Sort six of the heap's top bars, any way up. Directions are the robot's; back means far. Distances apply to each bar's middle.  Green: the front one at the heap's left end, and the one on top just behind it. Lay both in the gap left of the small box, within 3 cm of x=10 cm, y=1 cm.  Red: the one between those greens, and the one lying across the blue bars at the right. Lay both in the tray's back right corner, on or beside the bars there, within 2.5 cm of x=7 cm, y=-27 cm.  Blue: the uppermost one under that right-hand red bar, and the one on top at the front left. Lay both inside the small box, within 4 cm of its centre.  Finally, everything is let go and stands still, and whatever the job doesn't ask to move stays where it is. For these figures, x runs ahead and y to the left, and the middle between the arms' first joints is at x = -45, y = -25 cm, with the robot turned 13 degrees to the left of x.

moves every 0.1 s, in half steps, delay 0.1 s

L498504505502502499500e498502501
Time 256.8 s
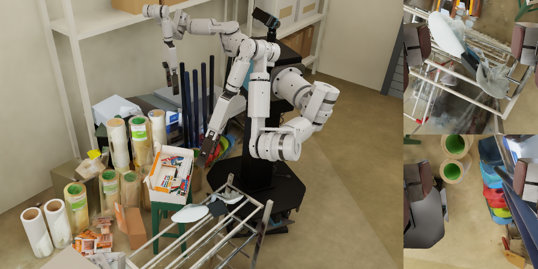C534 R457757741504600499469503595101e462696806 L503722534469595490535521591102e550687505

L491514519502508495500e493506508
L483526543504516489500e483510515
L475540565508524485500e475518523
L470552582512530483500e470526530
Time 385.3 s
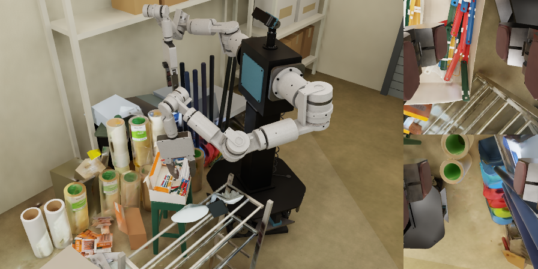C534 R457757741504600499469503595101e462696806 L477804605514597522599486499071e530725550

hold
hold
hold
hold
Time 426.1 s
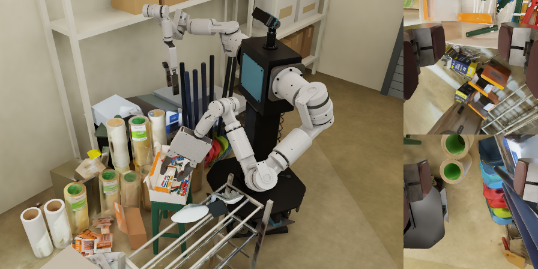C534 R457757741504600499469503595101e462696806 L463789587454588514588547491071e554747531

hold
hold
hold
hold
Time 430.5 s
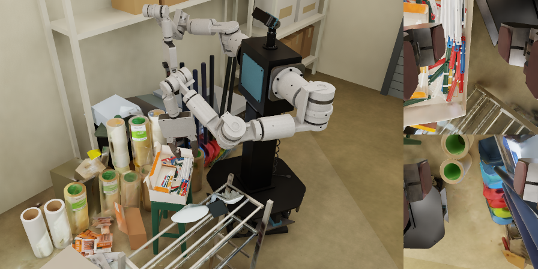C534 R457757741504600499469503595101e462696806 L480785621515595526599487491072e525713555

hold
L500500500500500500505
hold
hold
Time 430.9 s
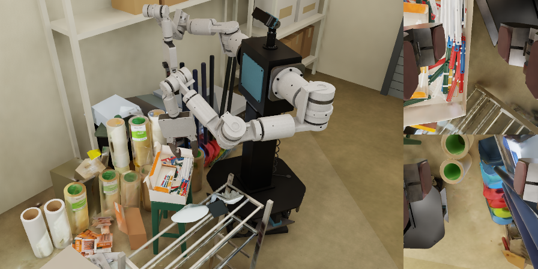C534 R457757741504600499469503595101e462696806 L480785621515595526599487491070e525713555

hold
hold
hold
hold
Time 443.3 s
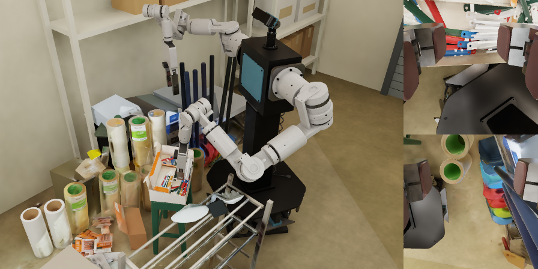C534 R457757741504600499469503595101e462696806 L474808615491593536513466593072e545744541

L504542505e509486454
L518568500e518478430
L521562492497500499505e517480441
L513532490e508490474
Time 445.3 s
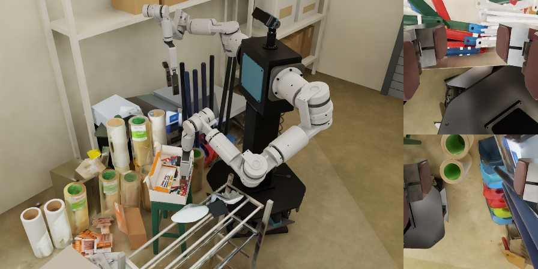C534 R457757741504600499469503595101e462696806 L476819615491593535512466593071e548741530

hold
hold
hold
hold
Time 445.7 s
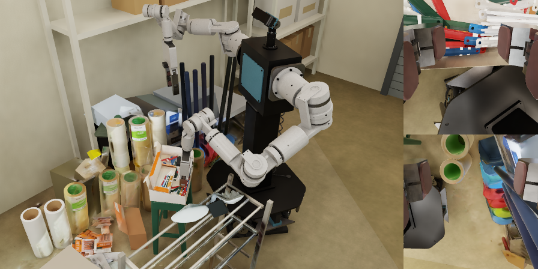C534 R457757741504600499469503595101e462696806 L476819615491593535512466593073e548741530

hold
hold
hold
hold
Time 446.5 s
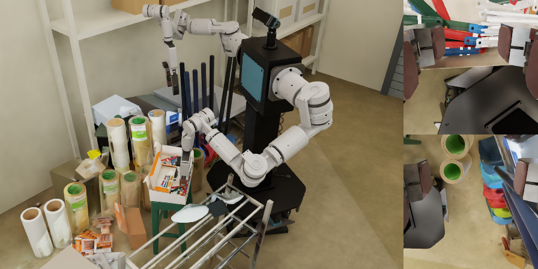C534 R457757741504600499469503595101e462696806 L476819615491593535512466593071e548741530

hold
hold
hold
hold
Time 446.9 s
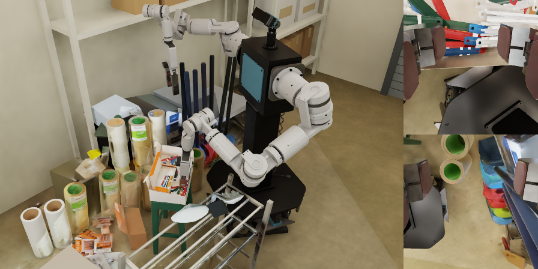C534 R457757741504600499469503595101e462696806 L476819615491593535512466593070e548741530

L500500500500500500505
hold
hold
hold
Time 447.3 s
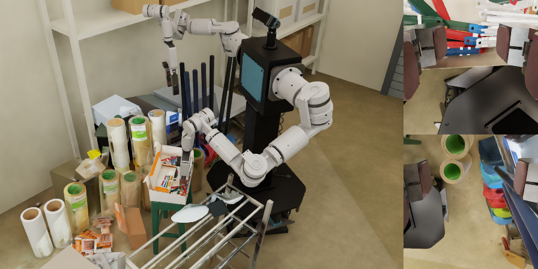C534 R457757741504600499469503595101e462696806 L476819615491593535512466593070e548741530

hold
hold
hold
hold
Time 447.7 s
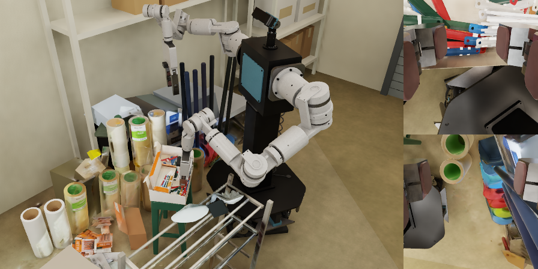C534 R457757741504600499469503595101e462696806 L476819615491593535512466593071e548741530

hold
hold
hold
hold
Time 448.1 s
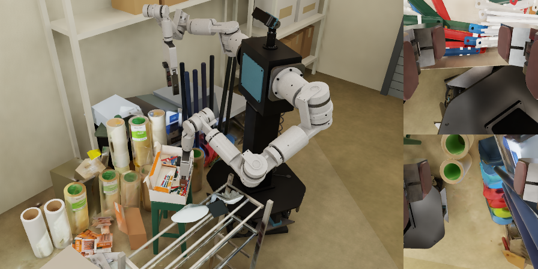C534 R457757741504600499469503595101e462696806 L476819615491593535512466593073e548741530

hold
hold
hold
hold
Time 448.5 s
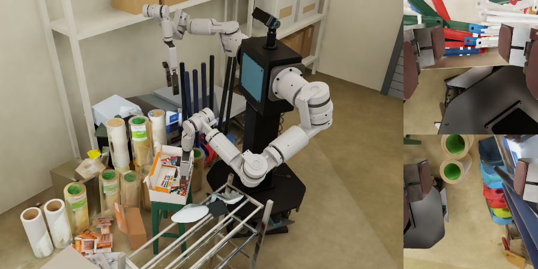C534 R457757741504600499469503595101e462696806 L476819615491593535512466593072e548741530

hold
L500502500
L502504499
L503504501
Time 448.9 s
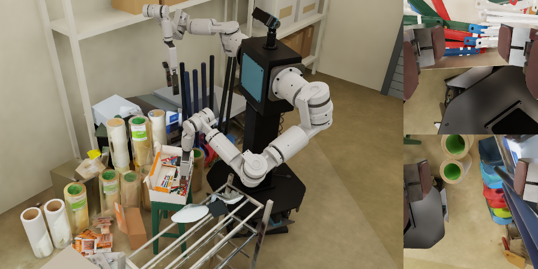C534 R457757741504600499469503595101e462696806 L476819616491593535512466593071e548741531

L503504501e508524521
L502504499e509528524
L504504505
L504504503
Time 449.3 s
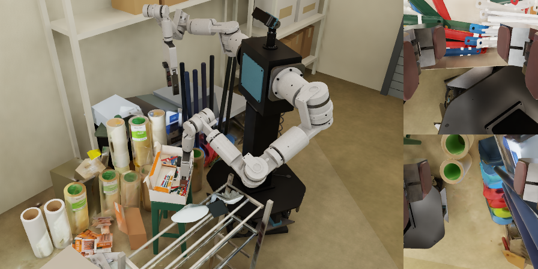C534 R457757741504600499469503595101e462696806 L476820615490593535512466593070e549744533

L503504501
L500504500
L499506498e506514513
L499506498e507516514
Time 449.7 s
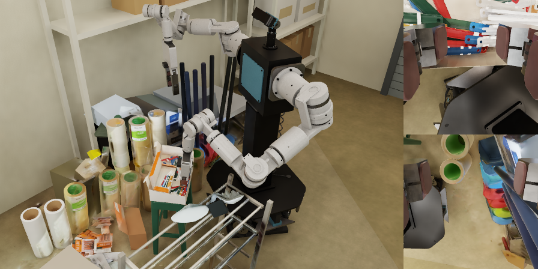C534 R457757741504600499469503595101e462696806 L477821615490593535512466593070e550745533

L501504502
L500504500
L500506500
L500504500
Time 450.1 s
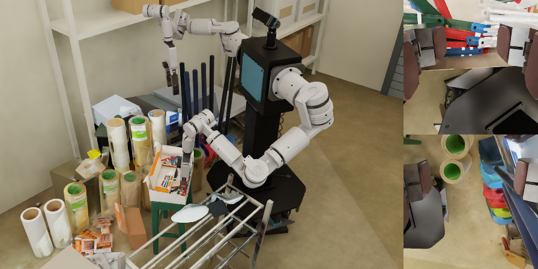C534 R457757741504600499469503595101e462696806 L477821615491593535512466593072e550747535

L500504500
L500506500
hold
L500502500e504510509
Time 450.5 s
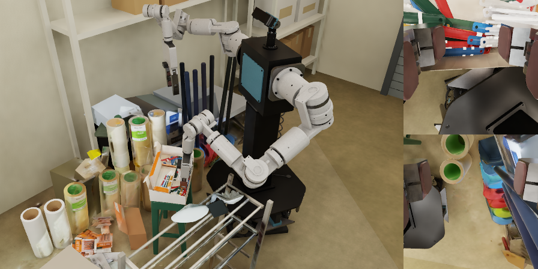C534 R457757741504600499469503595101e462696806 L477822615491593535512466593072e551747535

L500504500e505512511
L500500500
L500500500
L500500500
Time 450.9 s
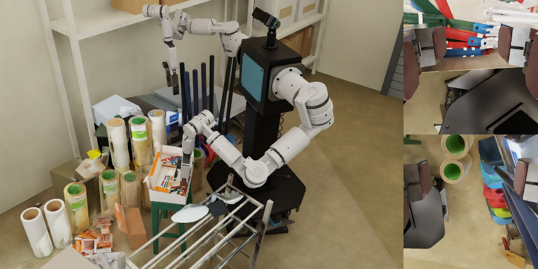C534 R457757741504600499469503595101e462696806 L476822615491593535512466593071e551749536

L502498499
L502496499
L500496500
L500498500
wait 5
L500502500
L498504501
L497504499501498502500
L497502499500498504500
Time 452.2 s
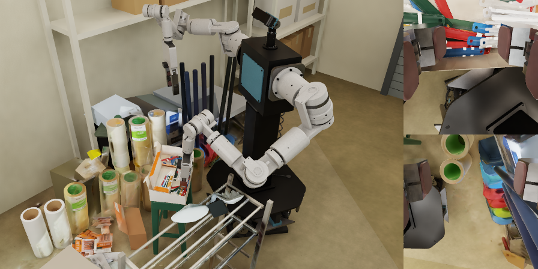C534 R457757741504600499469503595101e462696806 L477822615490593535512466593071e551749536

L497500499501498506500
L496500500501498506500
L496500497501498506500
hold
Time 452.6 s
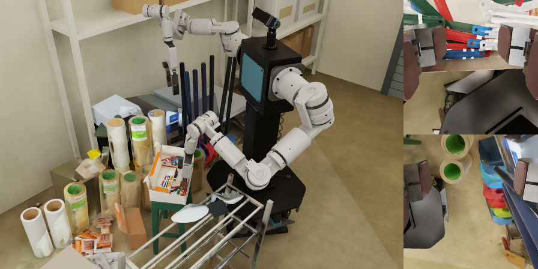C534 R457757741504600499469503595101e462696806 L476822615486592536512466593072e554751535

L499500498501498502500
L496500500500498504500
L496502500
L497502499502498504500
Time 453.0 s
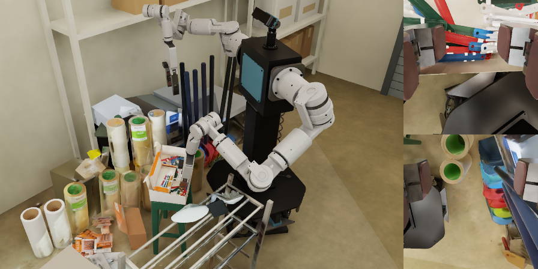C534 R457757741504600499469503595101e462696806 L475822615483592535512466593072e556752534

L495502498502498504500
L496502497500498504500
hold
hold
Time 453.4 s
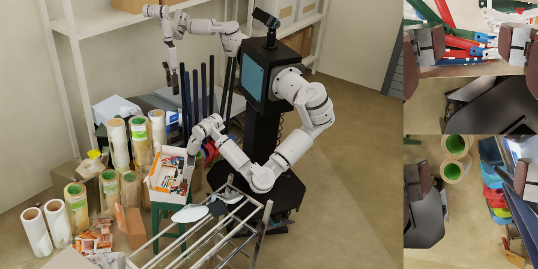C534 R457757741504600499469503595101e462696806 L474823615480591536512466593072e558753533

hold
L500502500
hold
hold
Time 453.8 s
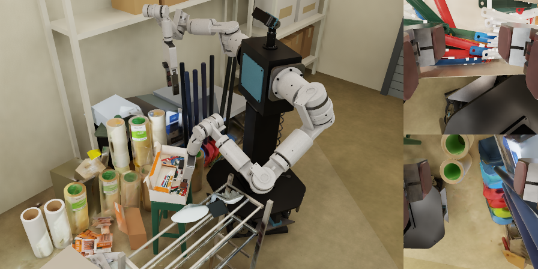C534 R457757741504600499469503595101e462696806 L474823615480591536512466593071e558753533

hold
hold
hold
hold
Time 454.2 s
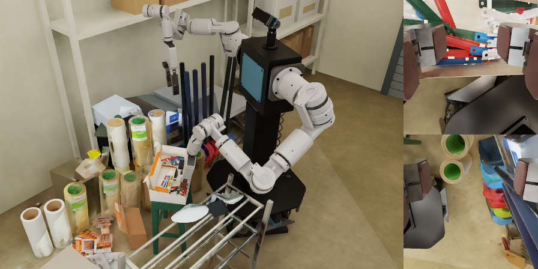C534 R457757741504600499469503595101e462696806 L474823615480591536512466593071e558753533

hold
hold
hold
hold
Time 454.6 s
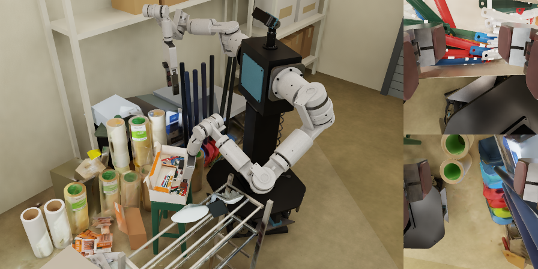C534 R457757741504600499469503595101e462696806 L474823615480591536512466593072e558753533

hold
hold
hold
hold
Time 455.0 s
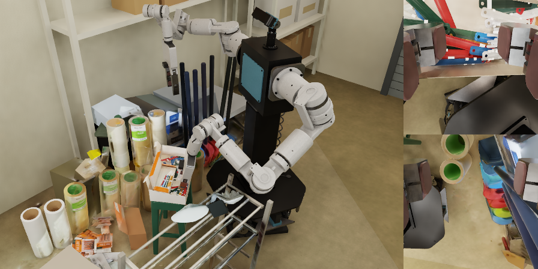C534 R457757741504600499469503595101e462696806 L474823615480591536512466593071e558753533

hold
hold
hold
hold
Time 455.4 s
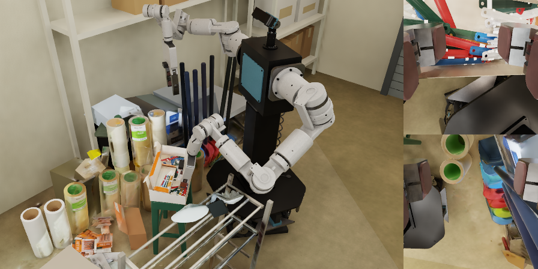C534 R457757741504600499469503595101e462696806 L474823615480591536512466593072e558753533

hold
hold
hold
hold
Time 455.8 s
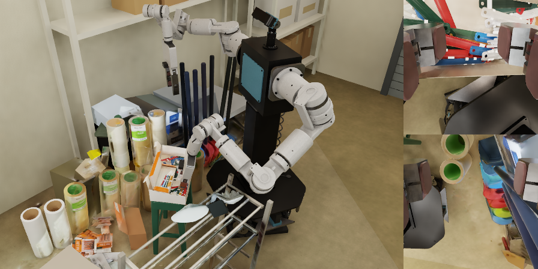C534 R457757741504600499469503595101e462696806 L474823615480591536512466593071e558753533

hold
hold
hold
hold
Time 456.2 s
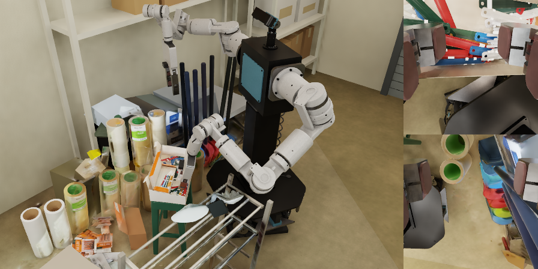C534 R457757741504600499469503595101e462696806 L474823615480591536512466593072e558753533

hold
hold
hold
hold
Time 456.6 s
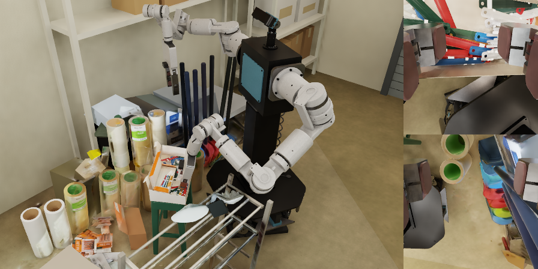C534 R457757741504600499469503595101e462696806 L474823615480591536512466593071e558753533

hold
hold
hold
hold
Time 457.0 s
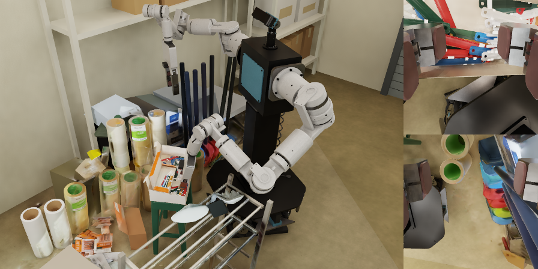C534 R457757741504600499469503595101e462696806 L474823615480591536512466593072e558753533

hold
hold
hold
hold
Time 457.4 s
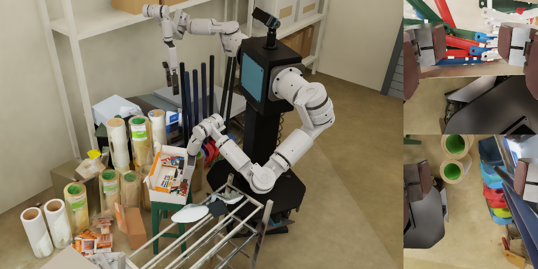C534 R457757741504600499469503595101e462696806 L474823615480591536512466593071e558753533

hold
hold
hold
hold
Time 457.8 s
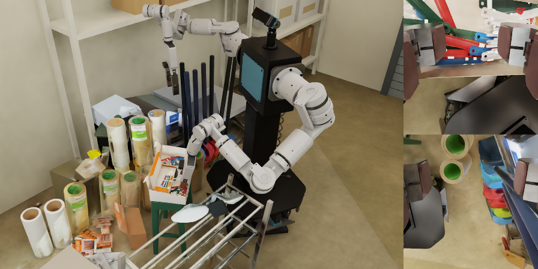C534 R457757741504600499469503595101e462696806 L474823615480591536512466593072e558753533

hold
hold
hold
hold
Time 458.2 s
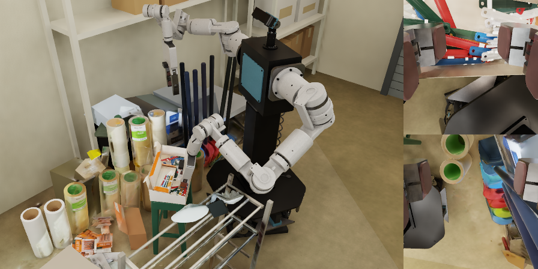C534 R457757741504600499469503595101e462696806 L474823615480591536512466593071e558753533

hold
hold
hold
hold
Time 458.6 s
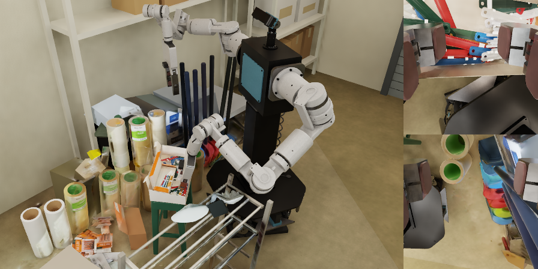C534 R457757741504600499469503595101e462696806 L474823615480591536512466593072e558753533

hold
hold
hold
hold
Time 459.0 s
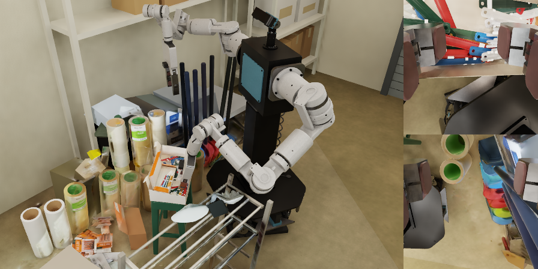C534 R457757741504600499469503595101e462696806 L474823615480591536512466593071e558753533

hold
hold
hold
hold
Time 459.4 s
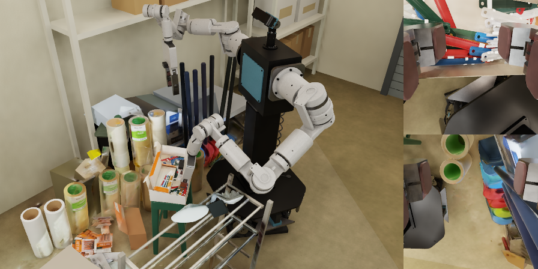C534 R457757741504600499469503595101e462696806 L474823615480591536512466593072e558753533

hold
hold
hold
hold
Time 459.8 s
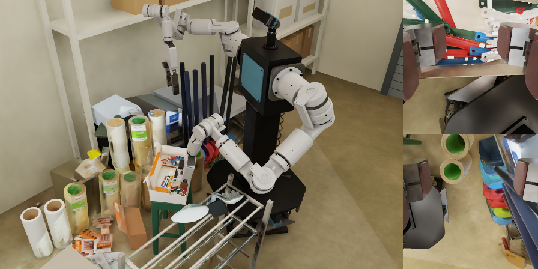C534 R457757741504600499469503595101e462696806 L474823615480591536512466593071e558753533

hold
hold
hold
hold
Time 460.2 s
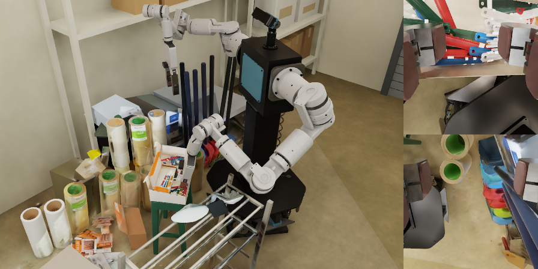C534 R457757741504600499469503595101e462696806 L474823615480591536512466593072e558753533

hold
hold
hold
hold
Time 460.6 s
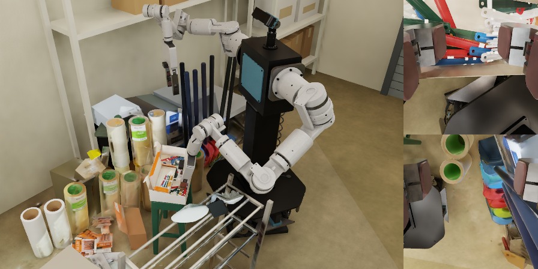C534 R457757741504600499469503595101e462696806 L474823615480591536512466593071e558753533

hold
L500494500
L501488502
L499474494
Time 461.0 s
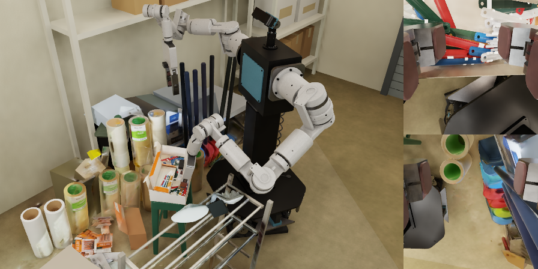C534 R457757741504600499469503595101e462696806 L474822615480591536512466593072e558753533

L496462486
L492452479
L493448477
L495468485
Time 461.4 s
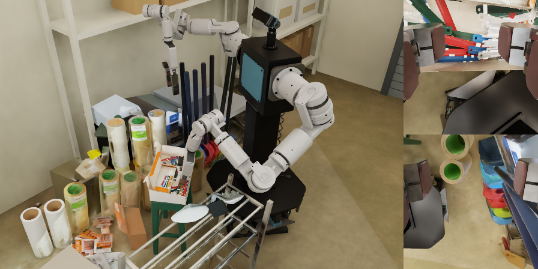C534 R457757741504600499469503595101e462696806 L474814612480591536512466593073e556750532

L496490495
hold
hold
hold
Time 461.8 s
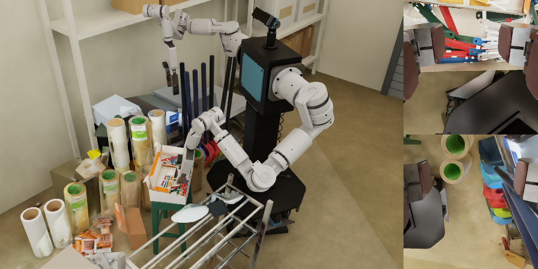C534 R457757741504600499469503595101e462696806 L473811611479591536512466593072e555749531

hold
hold
hold
hold
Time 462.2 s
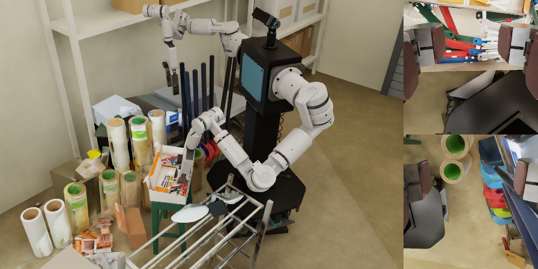C534 R457757741504600499469503595101e462696806 L473811611479591536512466593070e555749531

hold
hold
hold
hold
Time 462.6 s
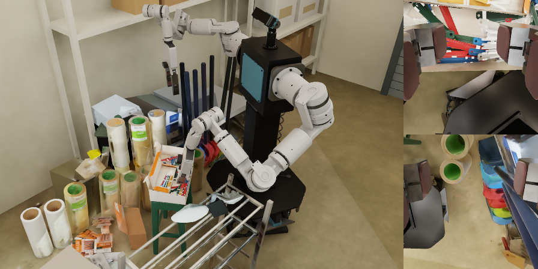C534 R457757741504600499469503595101e462696806 L473811611479591536512466593070e555749531

hold
hold
hold
hold
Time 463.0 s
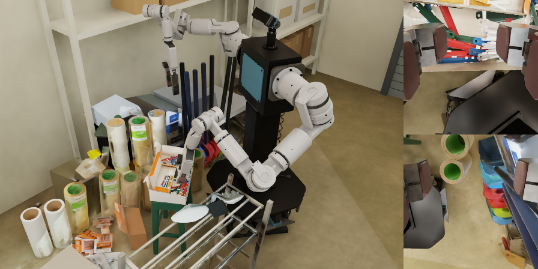C534 R457757741504600499469503595101e462696806 L473811611479591536512466593070e555749531

hold
hold
hold
hold
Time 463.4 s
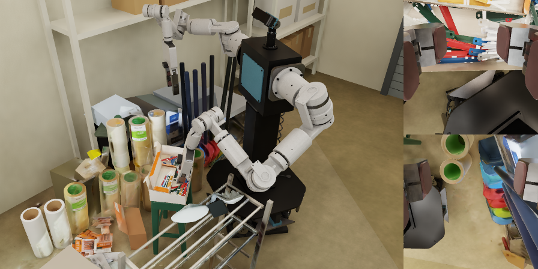C534 R457757741504600499469503595101e462696806 L473811611479591536512466593071e555749531

hold
hold
L500500500500500500505
hold
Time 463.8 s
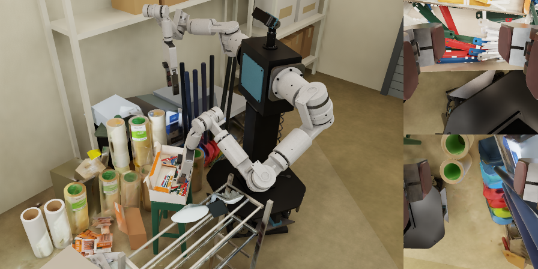C534 R457757741504600499469503595101e462696806 L473811611479591536512466593073e555749531

hold
hold
hold
hold
